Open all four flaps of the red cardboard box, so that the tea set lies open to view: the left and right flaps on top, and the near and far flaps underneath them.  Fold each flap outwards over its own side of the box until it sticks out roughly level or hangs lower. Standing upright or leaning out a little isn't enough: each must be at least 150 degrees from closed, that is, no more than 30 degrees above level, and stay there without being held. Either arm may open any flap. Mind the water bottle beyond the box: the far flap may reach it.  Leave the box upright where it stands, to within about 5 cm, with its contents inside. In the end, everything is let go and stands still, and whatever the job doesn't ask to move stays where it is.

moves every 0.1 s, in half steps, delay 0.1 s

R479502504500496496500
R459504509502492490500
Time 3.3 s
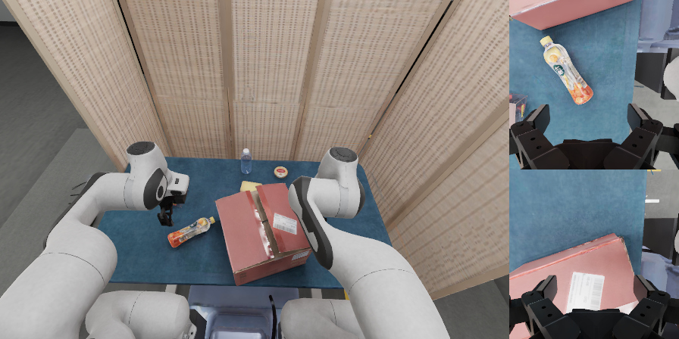C552 R553697351498600500495500400085e548612233 L427699355502600497500497400085e423611238

R419510517503484482500
R385516525504480476500
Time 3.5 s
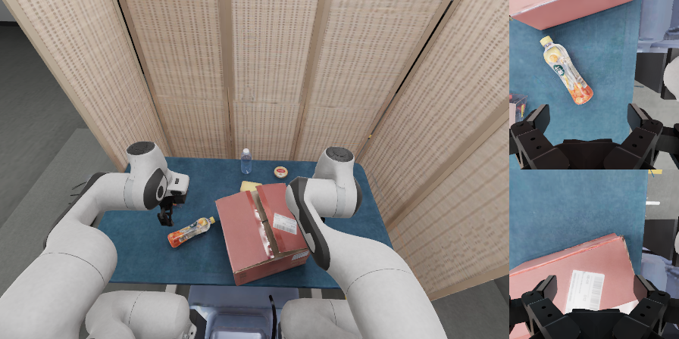C552 R550697352500600500498500400085e548612233 L427699355502600497500497400085e423611238

R366526528504476471500
R360534532503476468500
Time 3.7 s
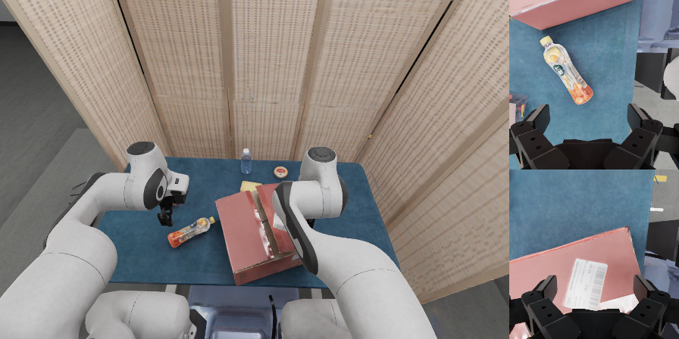C552 R542697353506600502504502400085e547612234 L427699355502600497500497400085e423611238

R365540536501476468500
R369542542499476467500
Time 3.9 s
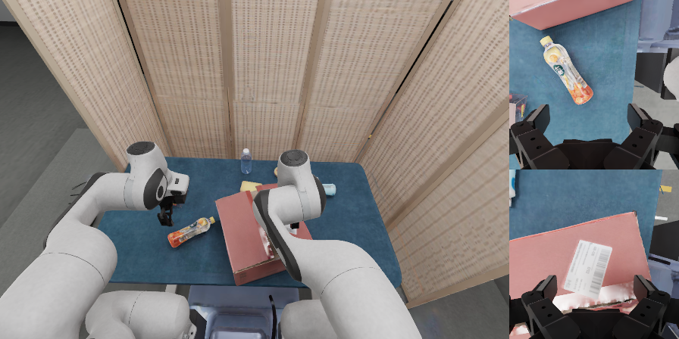C552 R531699354513599505511504401085e546611235 L427699355502600497500497400085e423611238

R369552546499476467500
R370562549498476469500
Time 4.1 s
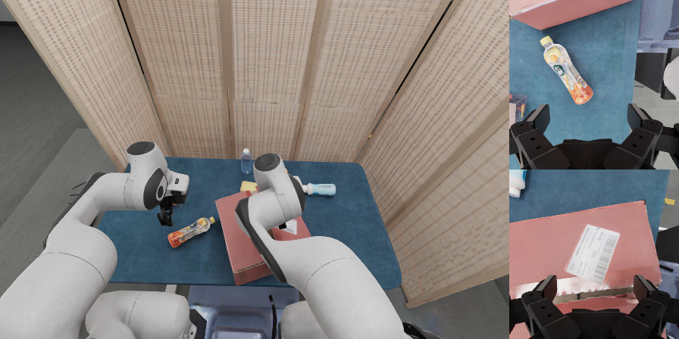C552 R522701355522597508518504402085e544609240 L427699355502600497500497400085e423611238

R395570542498478473500
R422574534496482479500
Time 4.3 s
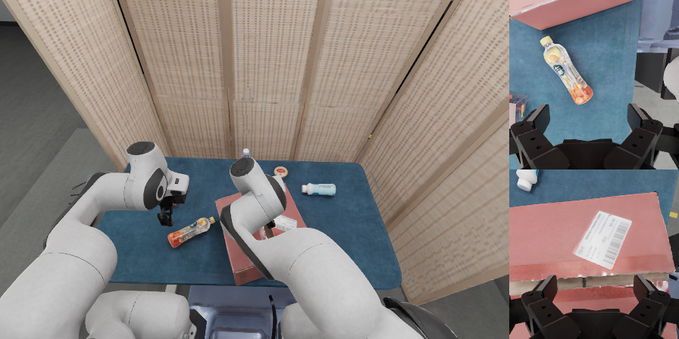C552 R513704358530595511525503403085e542607247 L427699355502600497500497400085e423611238

R457558525497490488500
R481536520496496494500
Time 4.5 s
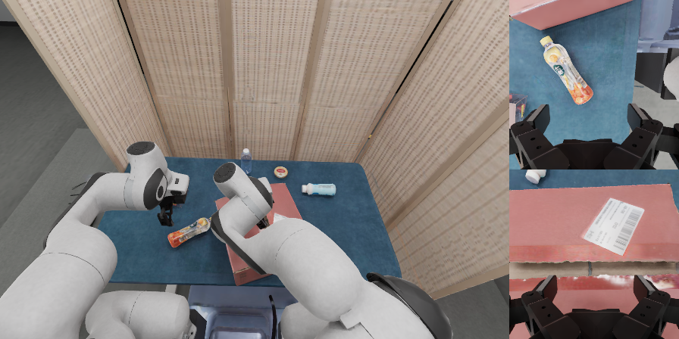C552 R507709359534593512530501405085e540605254 L427699355502600497500497400085e423611238

R493518517
R498506514
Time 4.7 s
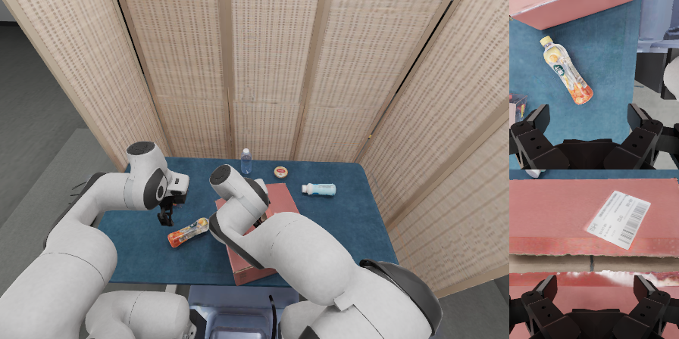C552 R505712360535593511531500405085e539605258 L427699355502600497500497400085e423611238

R501504513
R502506512
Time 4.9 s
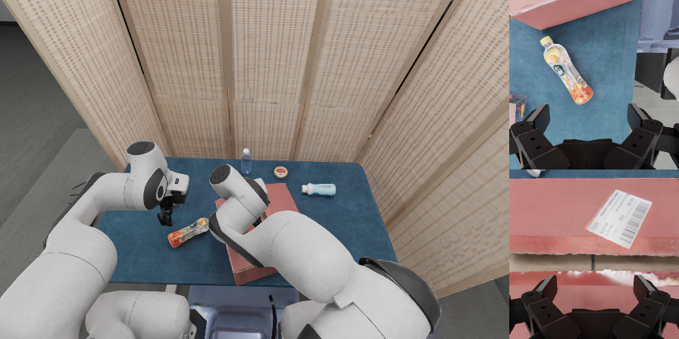C552 R505711360535593511531500405085e539605258 L427699355502600497500497400085e423611238

R502506512
R502508512
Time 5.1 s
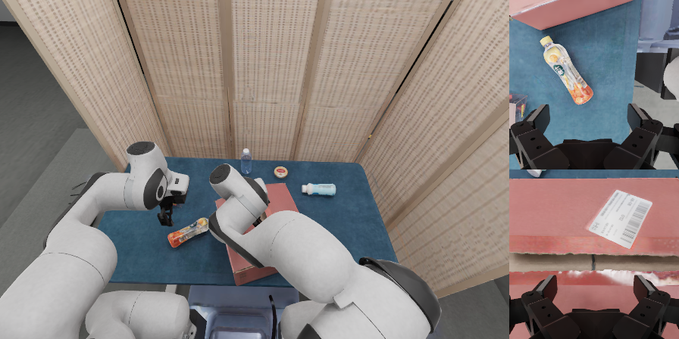C552 R505711360535593511531500405085e539605258 L427699355502600497500497400085e423611238

R501508509
R501508509
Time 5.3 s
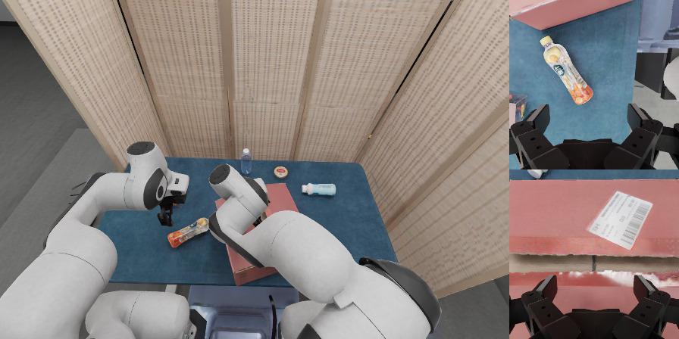C552 R505711360535593512532500405085e539605258 L427699355502600497500497400085e423611238

R501508509
R501508509
R501508509
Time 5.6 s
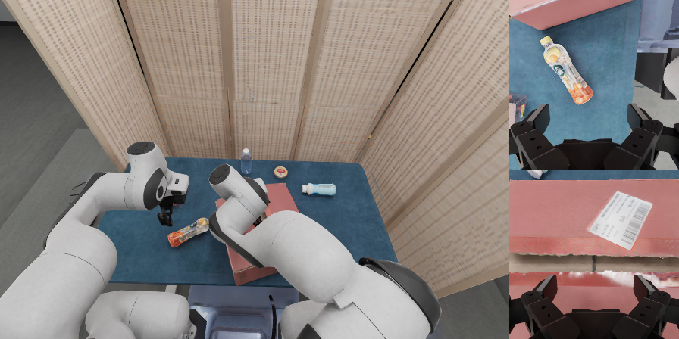C552 R505711360535593512532500405085e539605259 L427699355502600497500497400085e423611238

R499508508
R499506506
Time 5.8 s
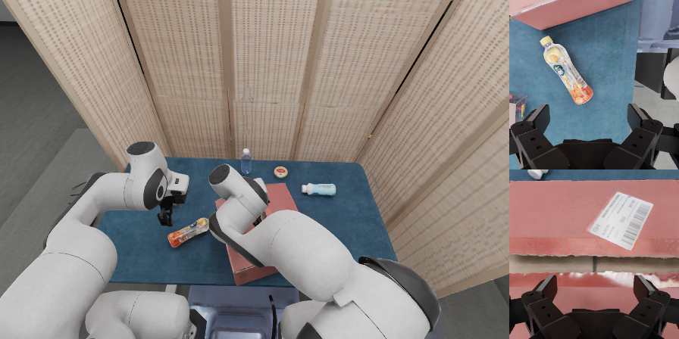C552 R505712361536593512531500405085e539605259 L427699355502600497500497400085e423611238

R500504504
hold
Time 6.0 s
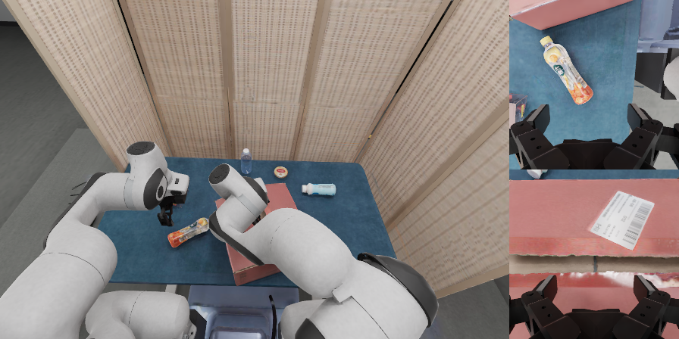C552 R505712361536593511531500405085e539605260 L427699355502600497500497400085e423611238

hold
hold
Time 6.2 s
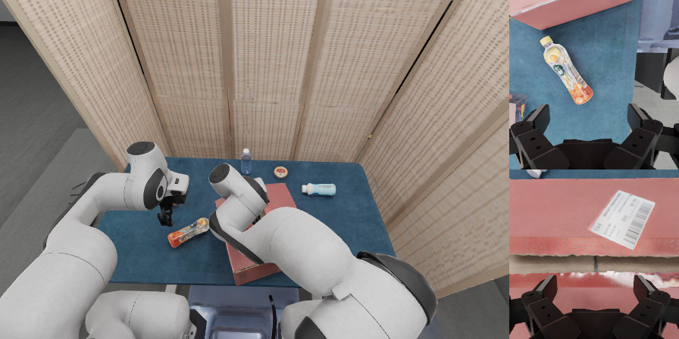C552 R505712361536593511531499405085e539605261 L427699355502600497500497400085e423611238

hold
R506524502504500491500 L487500494501492503500
R509550504508500482500 L473500491503484503500
R520572504507500479500 L475502476504470506500
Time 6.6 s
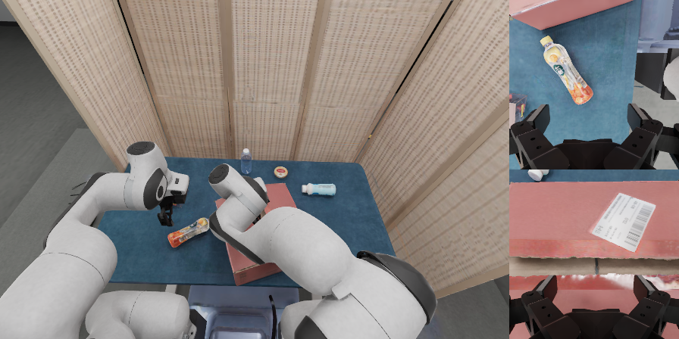C552 R506713362538592513531500405085e539604262 L427699355502600497501497400085e423611238

R524586504504500480500 L482504462507458509500
R539572506501500487500 L515506459508450512500
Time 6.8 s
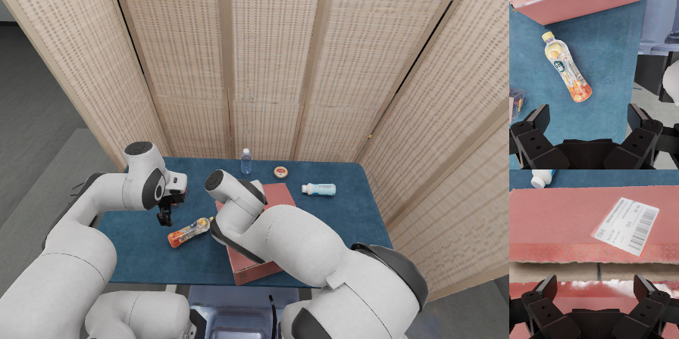C552 R507717363544588515531501405085e538604265 L425699354502600497508497400085e424612238

R549550508 L548508460509448515500
R553508509 L573510466509446515500
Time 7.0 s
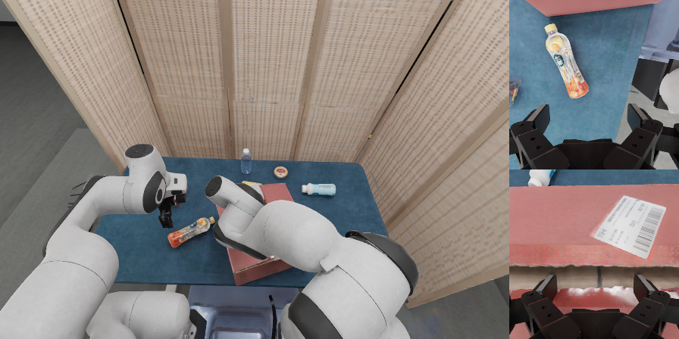C552 R510722364547587515531500405085e537604270 L426699352499600499521499402085e426613235

R551474507 L584514473510446513500
R561430509499498506500 L585516480511446511500
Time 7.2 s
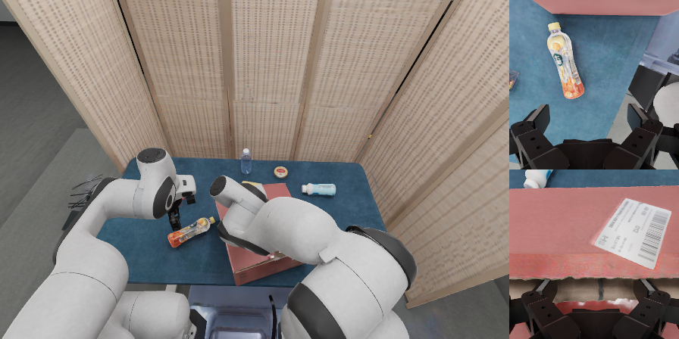C552 R513724365548587514529499404085e538604272 L432699350495600500534502406085e428615232

R573392512499496513500 L582518487509446510500
R601372517496498520500 L582518492511446509500
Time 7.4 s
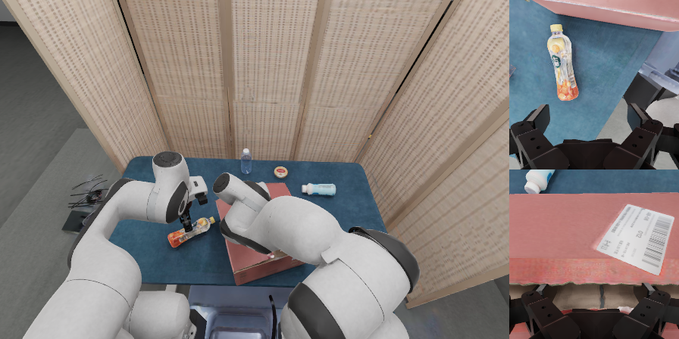C552 R515722367546588513530498405085e538604270 L439700349491600501546505411085e430616231

R617366515497498523500 L582518496511444509500
R629388514494498524500 L584516501509444508500
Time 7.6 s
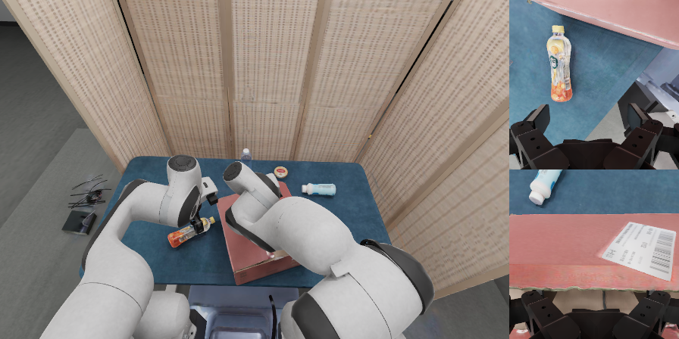C552 R522713371542590512530499405085e540604265 L445701348488599502557508418085e432616230

R630414512493498525500 L585516506509444508500
R630448512492498525500 L587518511508446508500
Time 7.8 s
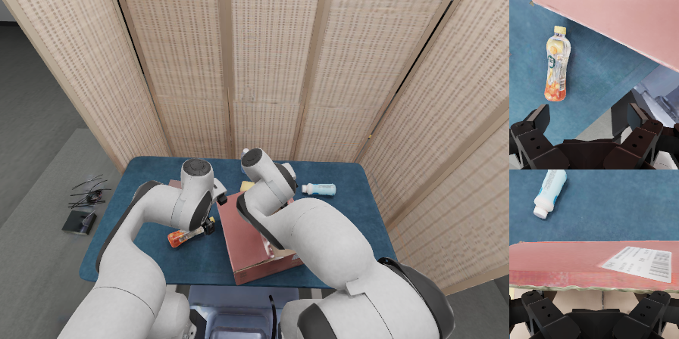C552 R533705374538592512530500405085e542604259 L452702347485599503568513428085e434617230

R628474516491498527500 L590522514506446507500
R622504520493498527500 L591526515504446506500
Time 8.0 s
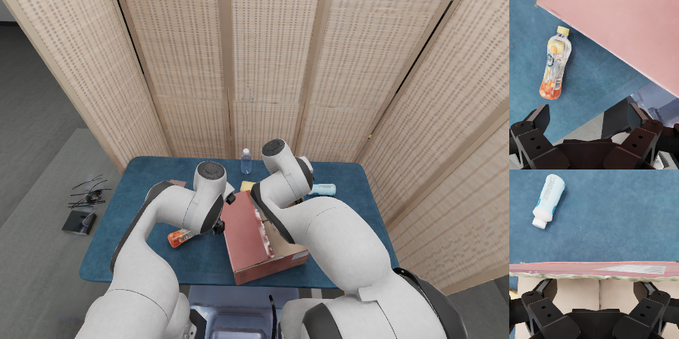C552 R544701376533594510530499405085e544604258 L458703347481598504577517438085e437617231

R617526526494498530500 L595528517502446505500
R604558531494496530500 L595530517502446505500
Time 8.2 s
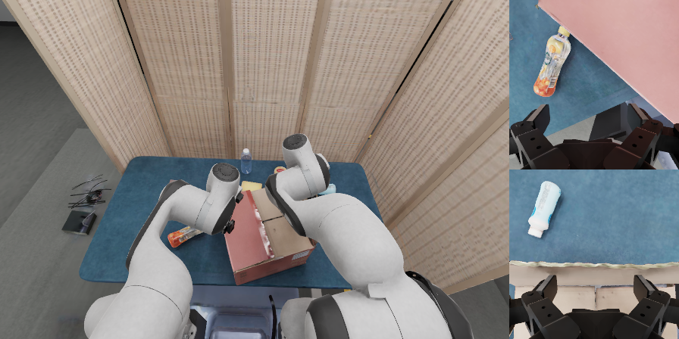C552 R555700377528596508529499404085e545604259 L464704347478597504584521449085e441616233

R594584534491496531500 L598530516502444505500
R575608534491496531500 L596532515500444504500
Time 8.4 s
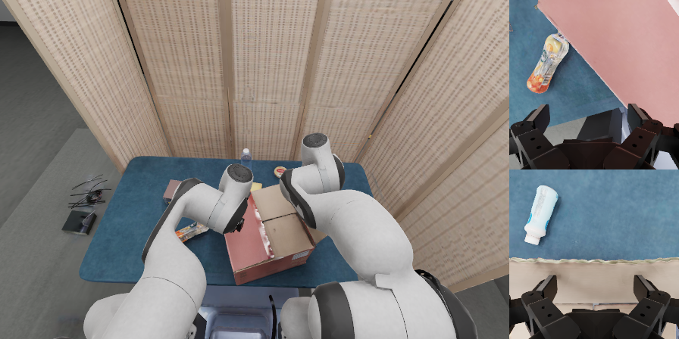C552 R565704379522597507529500404085e547604262 L470706348475597504589525462085e444615237

R560624532491496531500 L597534513500444504500
R536612528493496525500 L596536510498444504500
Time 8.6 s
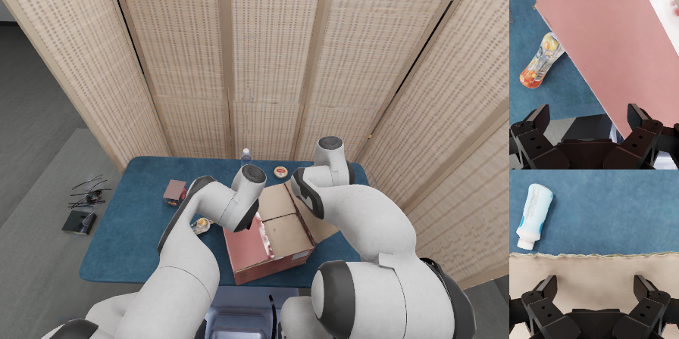C552 R572712381516599504529500404085e549604269 L477708349472596503593528475085e447614242

R518596523495498522500 L594538510498444504500
R505514519496498520500 L589542510498444506500
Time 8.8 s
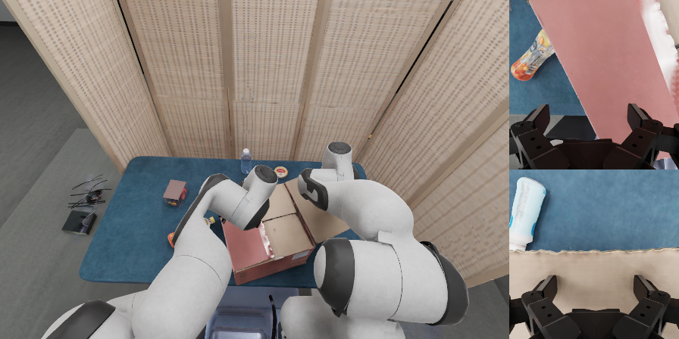C552 R576721382511599502529499404085e552604277 L483711349470596501595529489085e451613247

R501438518498496519500 L586544513499446506500
R500396515499496517500 L572542514499452506500
